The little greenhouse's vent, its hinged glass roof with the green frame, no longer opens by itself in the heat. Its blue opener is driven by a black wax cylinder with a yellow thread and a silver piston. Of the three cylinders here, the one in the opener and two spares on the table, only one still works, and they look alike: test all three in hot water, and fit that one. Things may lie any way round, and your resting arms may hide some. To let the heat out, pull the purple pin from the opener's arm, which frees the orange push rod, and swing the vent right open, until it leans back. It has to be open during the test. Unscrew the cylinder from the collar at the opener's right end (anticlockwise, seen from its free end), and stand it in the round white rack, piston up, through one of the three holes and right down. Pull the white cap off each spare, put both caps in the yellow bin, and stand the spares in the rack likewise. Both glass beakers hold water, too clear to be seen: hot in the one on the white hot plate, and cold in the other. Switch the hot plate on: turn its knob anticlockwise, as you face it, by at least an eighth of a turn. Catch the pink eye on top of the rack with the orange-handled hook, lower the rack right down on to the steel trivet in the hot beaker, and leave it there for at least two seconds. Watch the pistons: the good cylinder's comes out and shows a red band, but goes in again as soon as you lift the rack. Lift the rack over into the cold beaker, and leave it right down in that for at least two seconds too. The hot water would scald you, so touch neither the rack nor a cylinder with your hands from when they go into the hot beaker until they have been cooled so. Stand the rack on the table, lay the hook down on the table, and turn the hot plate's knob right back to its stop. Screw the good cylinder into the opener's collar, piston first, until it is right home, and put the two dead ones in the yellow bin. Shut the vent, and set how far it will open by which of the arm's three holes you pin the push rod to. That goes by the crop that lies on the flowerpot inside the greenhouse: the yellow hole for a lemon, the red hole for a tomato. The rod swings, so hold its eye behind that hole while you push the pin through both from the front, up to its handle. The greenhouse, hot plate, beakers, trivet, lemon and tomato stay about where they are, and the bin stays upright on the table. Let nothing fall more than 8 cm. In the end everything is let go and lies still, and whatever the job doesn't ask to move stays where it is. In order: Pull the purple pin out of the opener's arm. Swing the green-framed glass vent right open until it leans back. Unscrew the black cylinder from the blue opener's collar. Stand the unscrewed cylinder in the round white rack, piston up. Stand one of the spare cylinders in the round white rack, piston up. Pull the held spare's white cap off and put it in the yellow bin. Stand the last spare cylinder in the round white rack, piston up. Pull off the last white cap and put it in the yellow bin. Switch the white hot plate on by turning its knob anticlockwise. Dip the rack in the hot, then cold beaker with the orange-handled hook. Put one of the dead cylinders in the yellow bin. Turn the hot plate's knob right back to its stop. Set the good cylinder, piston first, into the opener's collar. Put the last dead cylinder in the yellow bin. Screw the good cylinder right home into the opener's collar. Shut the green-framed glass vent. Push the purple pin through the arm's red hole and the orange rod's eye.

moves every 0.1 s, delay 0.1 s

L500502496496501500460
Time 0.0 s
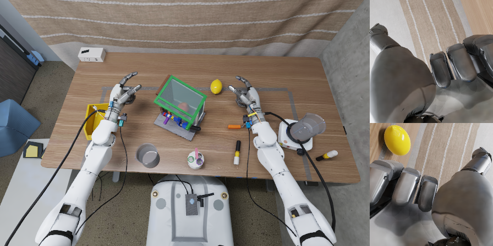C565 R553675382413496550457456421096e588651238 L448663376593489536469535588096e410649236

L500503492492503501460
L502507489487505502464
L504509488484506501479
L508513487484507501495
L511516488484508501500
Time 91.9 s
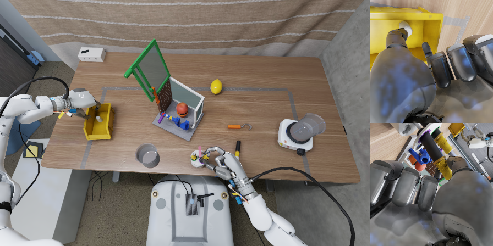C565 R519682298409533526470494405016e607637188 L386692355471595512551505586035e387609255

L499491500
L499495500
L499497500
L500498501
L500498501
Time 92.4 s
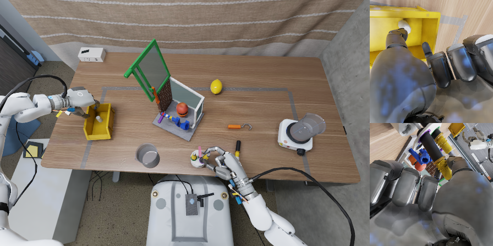C565 R519682298409533526470494405016e607637188 L386689355471595512551505586035e386608255

L500498501
L500498501
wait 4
R498504500500500495500
R496507500500500491500
R496508500500500490500
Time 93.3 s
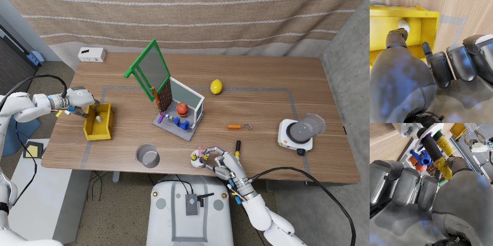C565 R518684298411537526470496405016e607637188 L386689355471595513551504586035e386608255

R496508500499500489500
R497509500499500491500
R498507499500500495500
R499507499
R500506500
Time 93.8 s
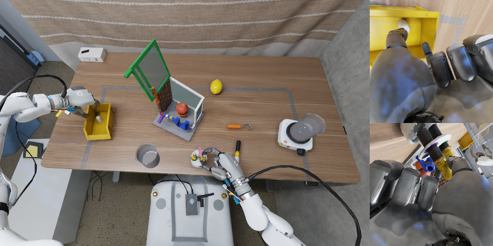C565 R516688298417549526470499405016e608636188 L386689355471595512551504586035e386608255

R501507501
R501507501
R500507501
R500504500500501500514
R501502500500501500514
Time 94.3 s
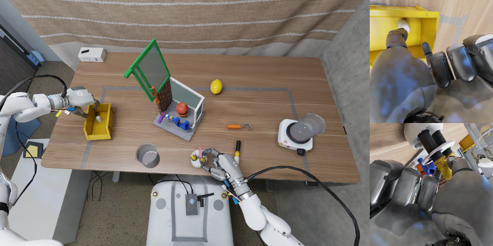C565 R516691298417549526470499405017e607637188 L386689355471595512551504586035e386608255

R501502500500500499506
hold
hold
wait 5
R507495497
R514491495
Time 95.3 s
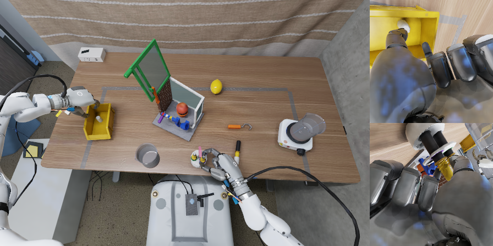C565 R517691298417550526470500405024e607637188 L386689355471595512551504586035e386608255

R519489494
R519489494
R516490496501496499509
R512490498501491497509
R510486499503486495505
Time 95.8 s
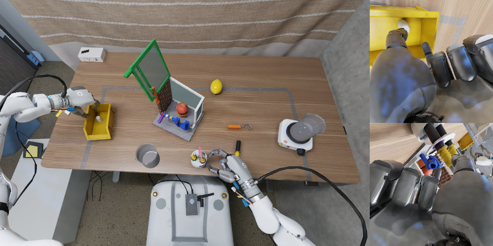C565 R524686296416550523474500404030e614629189 L386689355471595512551504586035e386608255

R509481499504483494500
R505479498505482493500
R501477497507482493500
R498478495508482494500
R497481495508483493500
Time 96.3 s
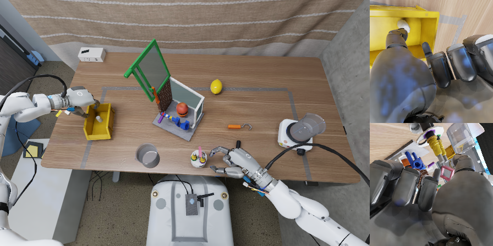C565 R525677293418558501504508400033e622618200 L386689355471595512551504586035e386608255

R497485495508484493500e501499510
R497486494509484493500e498506507
R499489497510485494500
R500492498511485494500
R503498498511485492500e497509514
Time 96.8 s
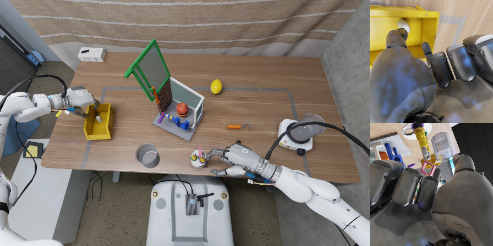C565 R523671288428568487535520409033e624617207 L386689355471595512551504586035e386608255

R506501498511486492500e496512512
R509502503512487493500
R510505504512487492500
R513508506512488491500
R515509507513488491500
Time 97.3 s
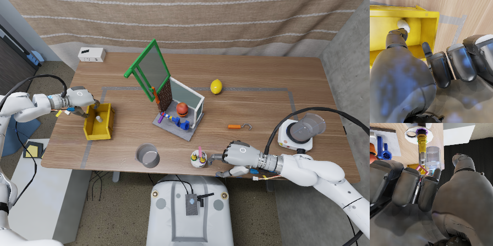C565 R527675286444582485561528426033e623620215 L386689355471595512551504586035e386608255

R517511510513489491500e495510516
R518510512512490491500e495508516
R520511514513490490500
R521511515513490490500
R520509517513492490500
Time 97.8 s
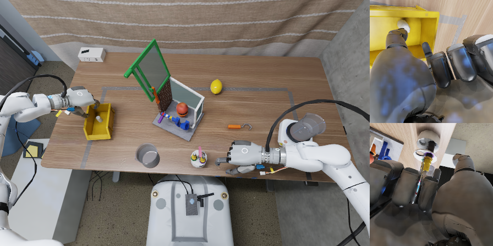C565 R538683289464593494580527447033e621622222 L386689355471595512551504586035e386608255

R520509519514493490500e502492512
R519509518514492490500e505487510
R520511515513492488500
R517511515513493488500
R516510515513494488500
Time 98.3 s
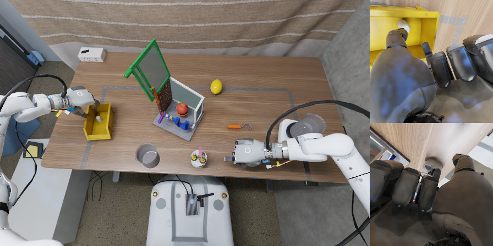C565 R549691297486598513592518465033e622620227 L386689355471595512551504586035e386608255

R512509514513495489500e506486497
R508510510512496490500e507486496
R507510503508497492500
R503509501506497494500
R504508504506498493500
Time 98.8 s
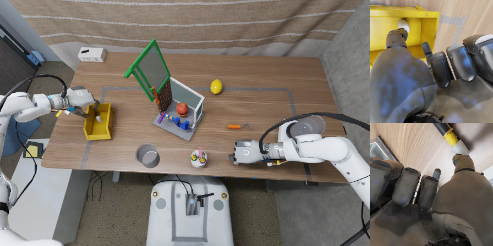C565 R556697303502595532596507474033e623617225 L386689355471595512551504586035e386608255

R503506503505499494500
R502505502505499496500
R502504502504499497500
R501505501503499496500e497509495
R501506502504499495500e496511494
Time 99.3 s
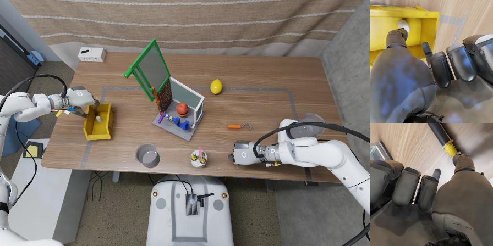C565 R558700305510591541597499477033e624617223 L386689355471595512551504586035e386608255

R497505502505499497500
R498502500503499499500
R498500499
hold
hold
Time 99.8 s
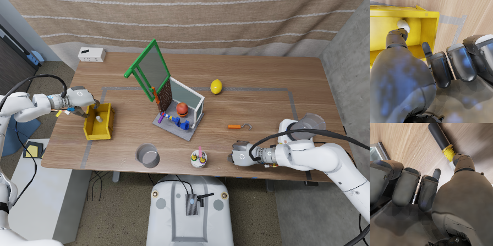C565 R558702305514588545597496478033e623619222 L386689355471595512551504586035e386608255

hold
R500506503
R500512505
R500516505
R499516506
R500516507
R499515506499501500500
